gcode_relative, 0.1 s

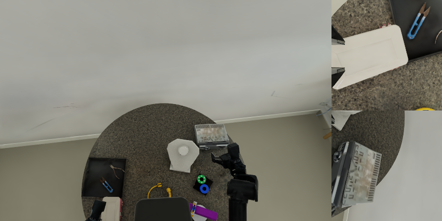R 462 -330 171, 78 22 -58, 27 -96 0, 107. L 125 284 111, 23 -13 -96, -32 -95 5, 36. Camera 48 -6 1388, 48 -3 -88, -4 -100 1

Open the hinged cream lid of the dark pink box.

T2 G91 G1 X3.6 Y-6.3 Z-0.6 A2.4 B-3.1 C-0.8 S34.5
